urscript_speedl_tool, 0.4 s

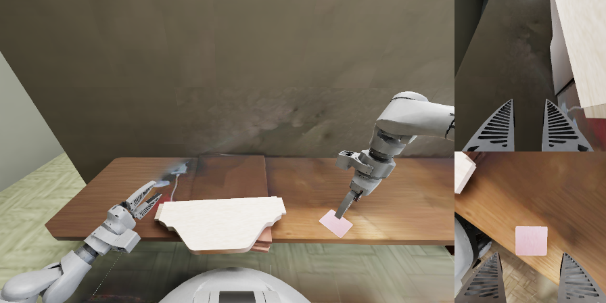R 441 563 426, 0 100 0, 81 0 59, 117. L -275 522 471, 48 -7 87, 5 100 5, 58. Base. Camera 675, 0 59 81, 100 0 0

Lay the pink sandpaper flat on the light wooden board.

speedl(in_tool([0.000, 0.000, 0.000, 0.00, 0.00, 0.00]), a=5) # right
rq_move(4) # right
speedl(in_tool([0.000, 0.000, 0.000, 0.00, 0.00, 0.00]), a=5) # left
rq_move(131) # left
set_base([0.035, 0.000, 0.000])
